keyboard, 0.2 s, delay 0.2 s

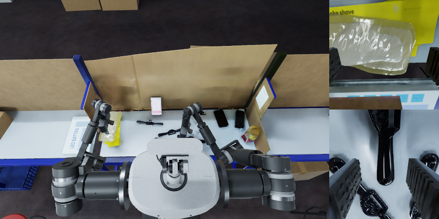R 117 1224 614, 0 100 0, -25 0 -97, 43. L -412 1166 641, -1 100 -2, 0 -2 -100, 80. Camera 1281, -1 83 56, 100 2 0

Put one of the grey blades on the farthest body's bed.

R> d7 r2 w19 q9 z37
